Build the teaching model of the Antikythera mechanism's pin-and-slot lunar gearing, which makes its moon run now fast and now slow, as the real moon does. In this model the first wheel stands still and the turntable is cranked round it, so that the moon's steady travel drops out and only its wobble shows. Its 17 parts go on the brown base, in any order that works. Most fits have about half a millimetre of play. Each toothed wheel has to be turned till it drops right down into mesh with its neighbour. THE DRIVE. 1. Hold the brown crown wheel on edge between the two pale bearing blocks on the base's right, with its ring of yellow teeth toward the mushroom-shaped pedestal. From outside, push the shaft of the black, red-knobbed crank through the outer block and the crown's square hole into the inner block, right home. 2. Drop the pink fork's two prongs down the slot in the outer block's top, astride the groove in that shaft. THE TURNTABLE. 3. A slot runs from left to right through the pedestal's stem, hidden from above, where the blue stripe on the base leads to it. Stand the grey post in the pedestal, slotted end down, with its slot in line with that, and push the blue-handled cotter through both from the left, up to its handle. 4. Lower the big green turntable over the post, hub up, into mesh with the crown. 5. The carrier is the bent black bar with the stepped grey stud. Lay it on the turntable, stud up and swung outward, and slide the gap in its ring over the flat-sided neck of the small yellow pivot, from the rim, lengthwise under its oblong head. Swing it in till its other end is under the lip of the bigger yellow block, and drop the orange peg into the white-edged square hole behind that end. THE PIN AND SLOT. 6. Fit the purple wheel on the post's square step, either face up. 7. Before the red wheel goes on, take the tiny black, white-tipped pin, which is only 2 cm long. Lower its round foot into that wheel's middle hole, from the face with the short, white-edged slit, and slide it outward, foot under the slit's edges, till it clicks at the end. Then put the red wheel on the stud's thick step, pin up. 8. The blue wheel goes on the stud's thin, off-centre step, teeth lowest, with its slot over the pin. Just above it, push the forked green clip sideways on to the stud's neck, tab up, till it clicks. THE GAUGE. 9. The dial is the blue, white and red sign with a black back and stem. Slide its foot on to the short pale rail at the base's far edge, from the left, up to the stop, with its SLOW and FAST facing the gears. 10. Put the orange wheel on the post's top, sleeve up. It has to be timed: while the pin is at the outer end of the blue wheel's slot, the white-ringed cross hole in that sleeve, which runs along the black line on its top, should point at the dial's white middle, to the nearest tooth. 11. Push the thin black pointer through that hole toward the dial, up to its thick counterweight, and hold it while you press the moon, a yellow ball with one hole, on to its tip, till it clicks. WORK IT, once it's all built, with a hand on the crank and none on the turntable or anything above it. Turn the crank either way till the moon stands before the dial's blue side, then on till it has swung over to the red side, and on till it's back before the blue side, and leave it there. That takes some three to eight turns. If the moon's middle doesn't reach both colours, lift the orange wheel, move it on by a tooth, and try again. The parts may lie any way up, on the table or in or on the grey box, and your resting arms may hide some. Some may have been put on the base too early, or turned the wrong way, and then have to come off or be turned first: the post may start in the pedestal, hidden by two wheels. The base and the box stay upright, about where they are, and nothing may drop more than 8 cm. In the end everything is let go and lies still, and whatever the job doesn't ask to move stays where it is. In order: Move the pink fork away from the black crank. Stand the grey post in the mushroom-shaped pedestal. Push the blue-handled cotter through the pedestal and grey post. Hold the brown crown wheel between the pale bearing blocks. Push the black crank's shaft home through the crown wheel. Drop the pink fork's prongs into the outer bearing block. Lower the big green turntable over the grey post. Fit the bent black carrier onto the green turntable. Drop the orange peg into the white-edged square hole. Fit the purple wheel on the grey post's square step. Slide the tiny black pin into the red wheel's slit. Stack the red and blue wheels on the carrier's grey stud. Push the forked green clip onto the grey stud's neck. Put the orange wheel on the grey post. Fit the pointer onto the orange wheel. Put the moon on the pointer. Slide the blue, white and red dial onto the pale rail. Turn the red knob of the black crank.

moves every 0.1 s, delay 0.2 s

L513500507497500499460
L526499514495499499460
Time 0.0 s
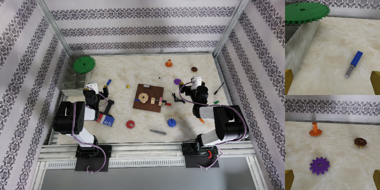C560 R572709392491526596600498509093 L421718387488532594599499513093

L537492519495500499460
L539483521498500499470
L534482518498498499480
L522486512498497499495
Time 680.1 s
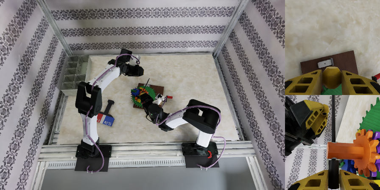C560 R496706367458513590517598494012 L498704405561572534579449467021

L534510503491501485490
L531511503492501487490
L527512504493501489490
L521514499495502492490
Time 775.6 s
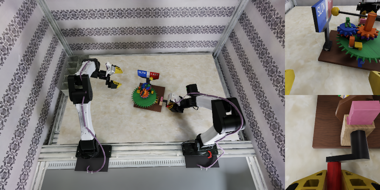C560 R538731357426566513520502598015 L464707397595531499499500400089

hold
hold
hold
hold
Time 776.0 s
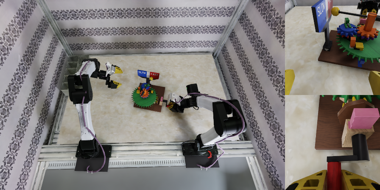C560 R538730357426566514520502598015 L464708397595531499499500400089

hold
hold
hold
hold
hold
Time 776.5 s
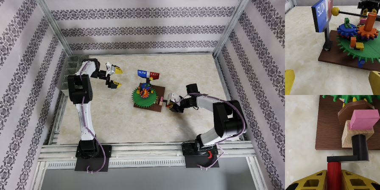C560 R538730357427567514520501598015 L464708397595531499499500400089

hold
hold
R500496499
R500492499
R502483502
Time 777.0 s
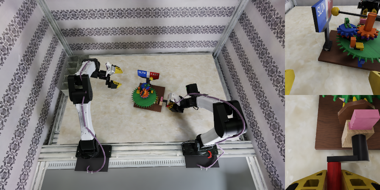C560 R538730357428568514520501598015 L464708397595531499499500400089

R503477506500501501500
R505477513
R506479519
R507485525
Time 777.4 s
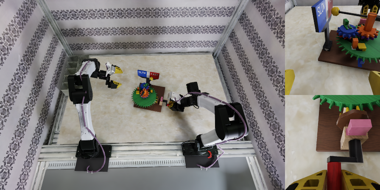C560 R538724358428568515521501598015 L464708397595531499499500400089

R507493527
R506504525498498503500
R506511525499498504500
R505519520500499504500
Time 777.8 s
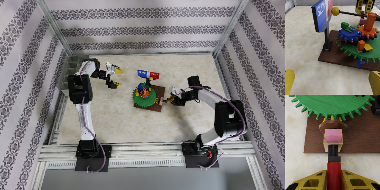C560 R540722366430569516521499598015 L464708397595531499499500400089

R504524514500499504500
R501528506500499504500
R498531499500498504500
R496531490500498504500
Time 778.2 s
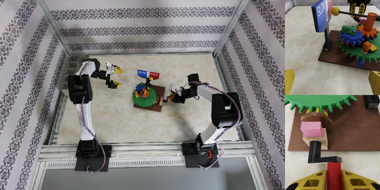C560 R541727371430570515521500598015 L464708397595531499499500400089

R495530482500499504500
R494523474499499503500
R492518467497499503500
R491505465496499503500
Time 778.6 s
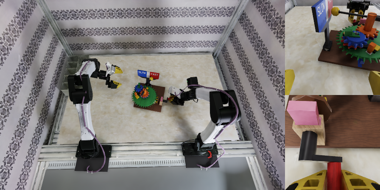C560 R540735368429569517521497598015 L464708397595531499499500400089

R492493467498499503500
R494483477499500503500
R495478482499500503500
R498474491500501503500
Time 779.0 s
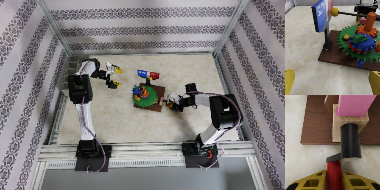C560 R538733358429569514520500598015 L464708397595531499499500400089

R501471499501501503500
R503473508
R504476514498501503500
R505482520498500503500
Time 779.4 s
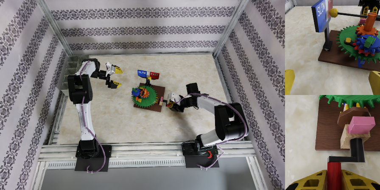C560 R538726357429569516520498598015 L464708397595531499499500400089

R507487525499500503500
R506499524497499503500
R506506524498499504500
R506514522499499505500
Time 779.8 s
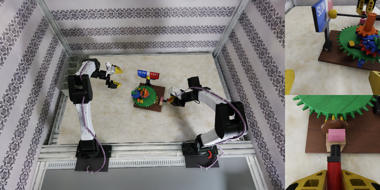C560 R540722366430570516521499598015 L464708397595531499499500400089

R505520519500498505500
R503526512500498504500
R501530506500498503500
R498530495500499503500
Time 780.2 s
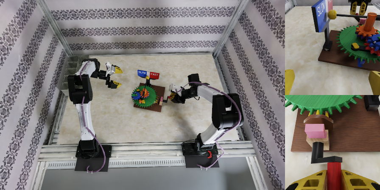C560 R541726371429569515521500598015 L464708397595531499499500400089

R496531487499499503500
R495527479499499503500
R493524472497499503500
R492516465496499503500
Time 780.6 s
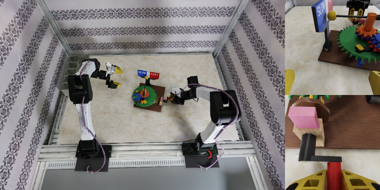C560 R541732371429568518521495598015 L464708397595531499499500400089

R490506462496499503500
R492490467497499503500
R494481476499500503500
R496476485499500503500
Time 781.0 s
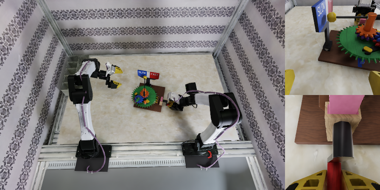C560 R539735359429569514520500598015 L464708397595531499499500400089

R498472492
R501473502
R503473510499501503500
R505478517498501503500
